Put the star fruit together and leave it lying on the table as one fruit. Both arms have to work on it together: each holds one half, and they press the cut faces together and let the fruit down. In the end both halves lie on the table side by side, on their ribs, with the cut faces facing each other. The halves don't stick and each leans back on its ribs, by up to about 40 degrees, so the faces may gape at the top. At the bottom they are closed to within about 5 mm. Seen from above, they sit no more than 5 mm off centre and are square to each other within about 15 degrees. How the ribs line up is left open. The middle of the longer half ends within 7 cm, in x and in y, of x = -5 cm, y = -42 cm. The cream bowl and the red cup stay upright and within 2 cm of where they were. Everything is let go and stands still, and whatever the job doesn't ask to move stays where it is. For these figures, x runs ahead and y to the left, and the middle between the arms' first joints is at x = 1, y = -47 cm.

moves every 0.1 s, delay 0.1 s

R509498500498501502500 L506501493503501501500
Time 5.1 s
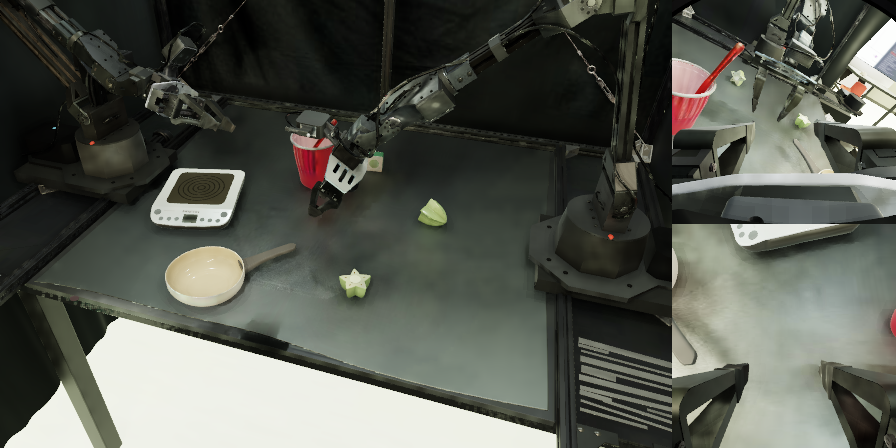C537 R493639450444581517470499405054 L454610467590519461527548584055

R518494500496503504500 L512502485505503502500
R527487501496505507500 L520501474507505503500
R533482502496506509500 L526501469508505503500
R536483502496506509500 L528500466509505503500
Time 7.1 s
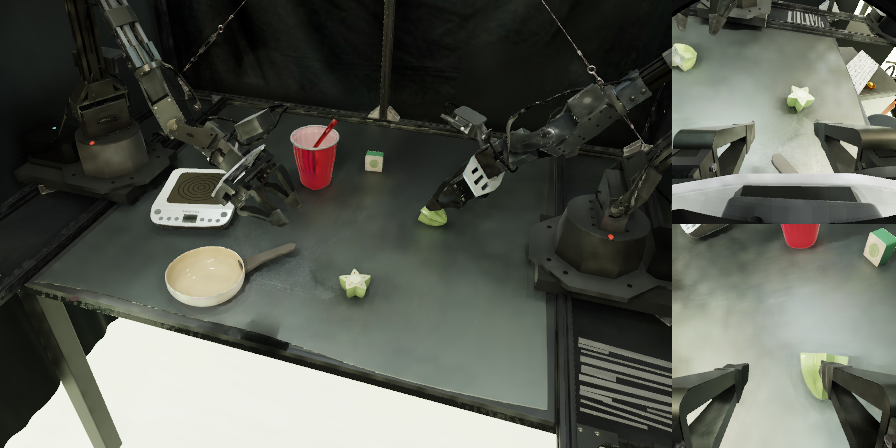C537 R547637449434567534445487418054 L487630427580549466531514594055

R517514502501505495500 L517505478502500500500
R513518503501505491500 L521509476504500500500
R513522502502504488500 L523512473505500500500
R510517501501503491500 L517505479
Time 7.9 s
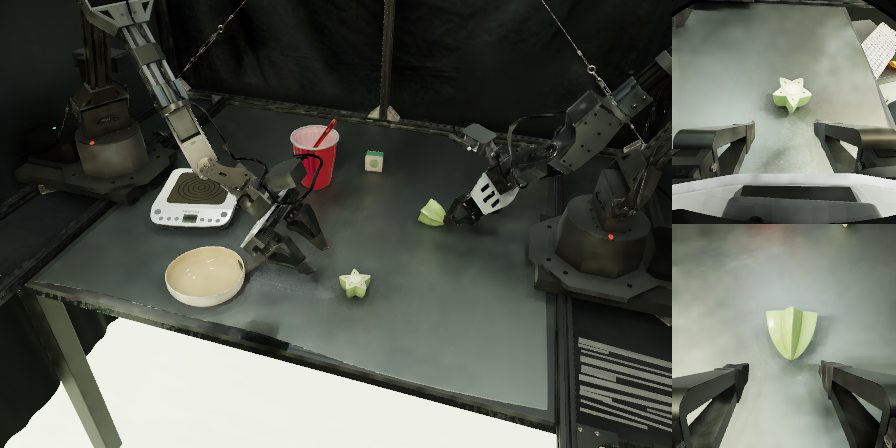C537 R555645450446574541436496423054 L497644416578557474530503595055

R498503501 L509497487500500499500
R496501501 L508495489500500499500
R496501501500500498500 L508493490
R496500500 L507492490499500499500
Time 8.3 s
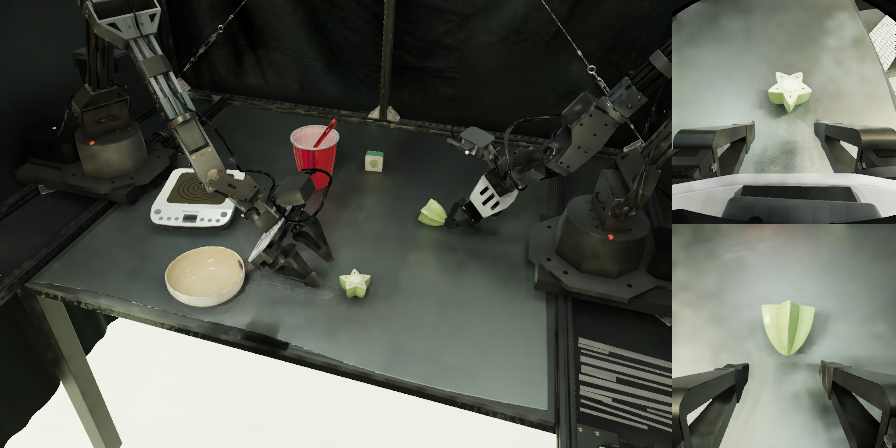C537 R556646450448575541436499423054 L499648414577559476529500596055

R497500500 L507493491500500499500
R497500500 L506494491
R496499500 L506491491
R497499500 L505489492
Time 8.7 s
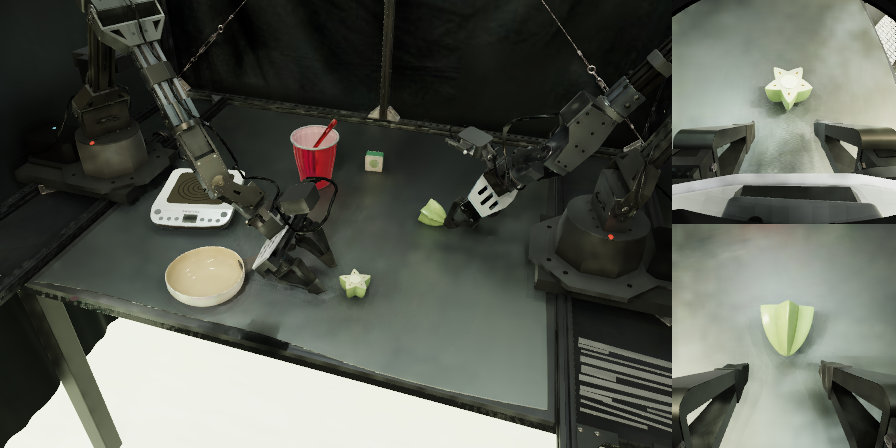C537 R556647450449576541436499424054 L500651413576561478529499596055

R498500500 L505485493498501498500
L504485493498501498500
L505484493498501497500
L505484493498501497500
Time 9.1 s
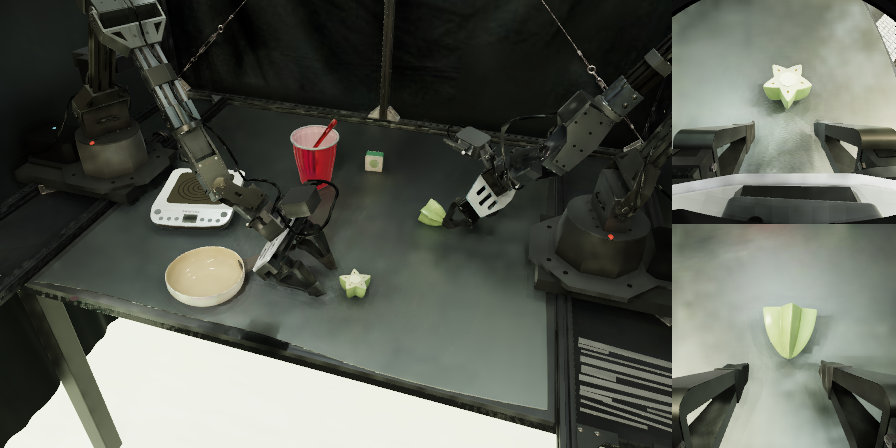C537 R555647450449576541436500423054 L500651413576562478529498596055

L503485494498500498500
L503487496
L502490497
L501494499
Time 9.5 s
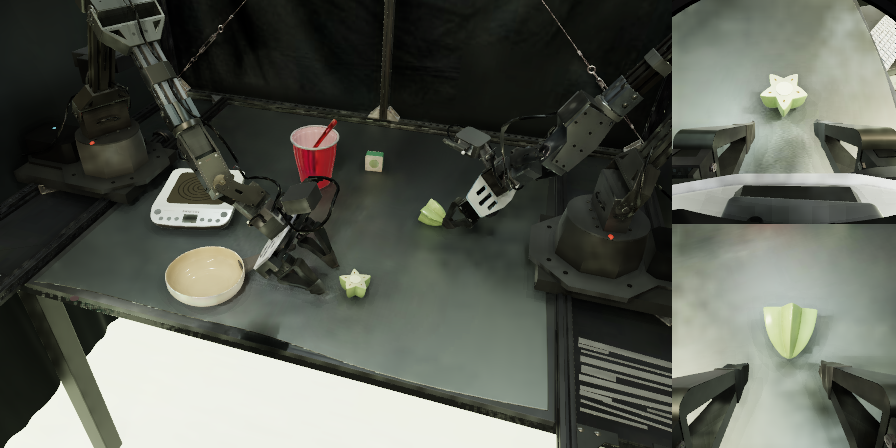C537 R555647450449576541436499423054 L501649412576560477529499596055

L500496499
L500498499
hold
hold
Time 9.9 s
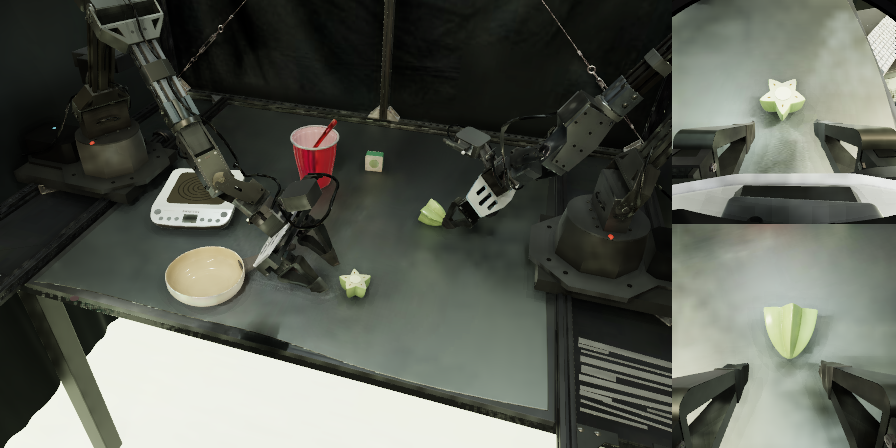C537 R555647450449576541436499423054 L501647411577560477529499596055

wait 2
R500503500 L500504501
R500506499 L500507501
R501508500 L500510501
R502509500 L499513501
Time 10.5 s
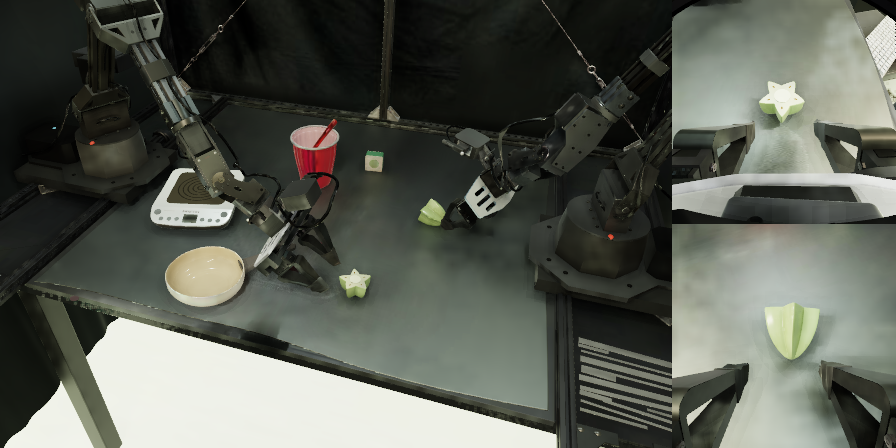C537 R554647450449576541436498424054 L502647411577559476530499595055

R504510500 L499516501
R505511500 L498517501
R506511500 L499517501
R506511500 L498518502
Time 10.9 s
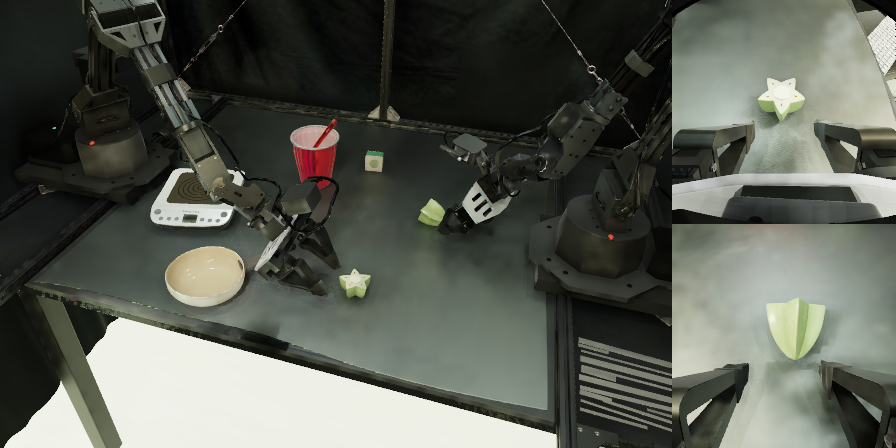C537 R553650450449575541436498423054 L502649411578559476530500596055

R506511500 L498519502
R507511500 L498518502
R506511500 L499518503
R507511501 L498518502
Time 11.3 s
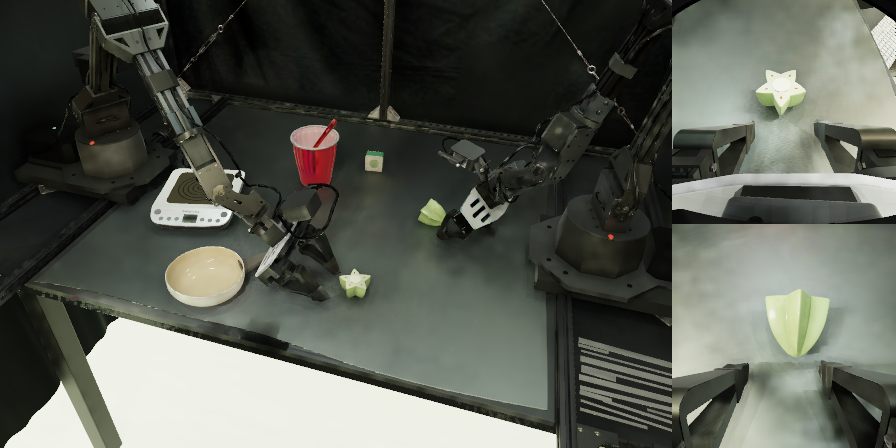C537 R553653450448575541436498423054 L502652411577559476530500595055

R500500500500500500500 L500500500500500500500
R500500500500500500500 L500500500
R502501499
R503500500
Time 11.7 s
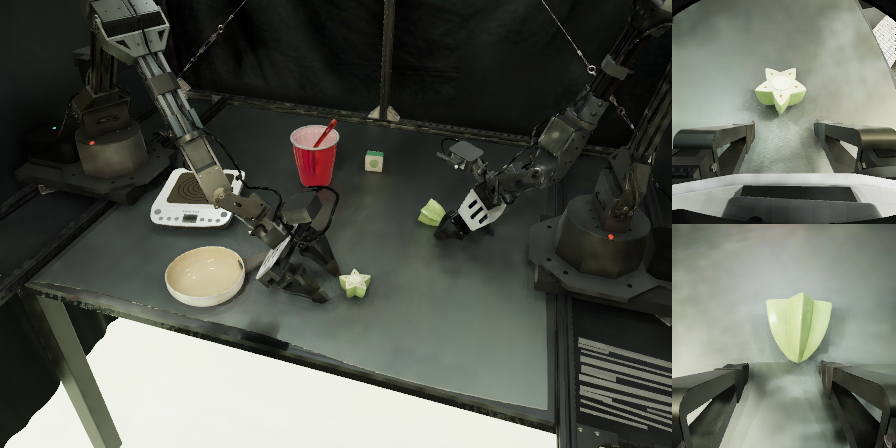C537 R552653451447574542436498423054 L502653411578558476530499596055

R503500500
R503500499
R502499500 L500504500
R502500500 L500507501
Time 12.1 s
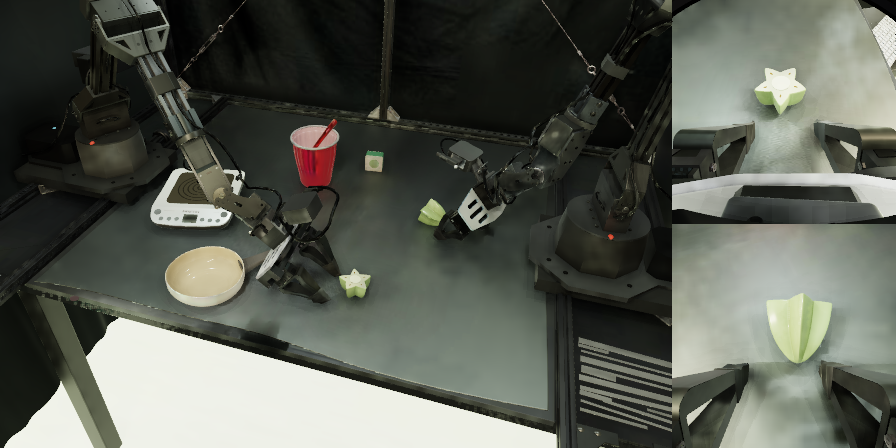C537 R552653451448574542436498423054 L502653411578558476530500595055

R503500500 L500507501
R503500499 L500510502
R503500500 L499514502
R502500500 L500512502
